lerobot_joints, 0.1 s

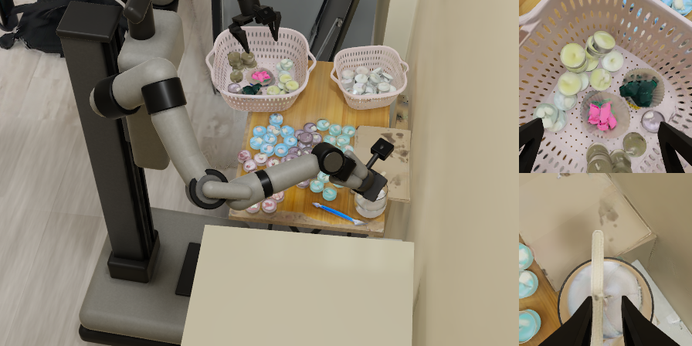R joints -38 32 -37 -95 16 50 -40, 604 -71 100, 30 50 -81, 86 -51 1, 22. L joints -81 121 -105 -127 33 9 -38, 248 325 159, 35 -37 -86, -74 -67 -2, 89. Torso joints 580. Base. Camera 561 -1401 1782, -11 61 -78, 98 18 0
{"right_j1.pos": -37.6, "right_j2.pos": 31.9, "right_j3.pos": -37.0, "right_j4.pos": -94.9, "right_j5.pos": 16.4, "right_j6.pos": 50.1, "right_j7.pos": -40.4, "right_grip.pos": 24, "left_j1.pos": -80.6, "left_j2.pos": 120.7, "left_j3.pos": -104.8, "left_j4.pos": -127.5, "left_j5.pos": 33.2, "left_j6.pos": 8.7, "left_j7.pos": -37.5, "left_grip.pos": 99, "t1.pos": 580.0, "forward.pos": 0.0, "left.pos": 0.0, "turn_left.pos": 0.0}

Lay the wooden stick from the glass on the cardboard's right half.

{"right_j1.pos": -37.6, "right_j2.pos": 31.9, "right_j3.pos": -37.0, "right_j4.pos": -94.9, "right_j5.pos": 16.4, "right_j6.pos": 50.2, "right_j7.pos": -40.4, "right_grip.pos": 29, "left_j1.pos": -80.6, "left_j2.pos": 120.7, "left_j3.pos": -104.8, "left_j4.pos": -127.5, "left_j5.pos": 33.2, "left_j6.pos": 8.7, "left_j7.pos": -37.5, "left_grip.pos": 100, "t1.pos": 580.0, "forward.pos": 0.0, "left.pos": 0.0, "turn_left.pos": 0.0}
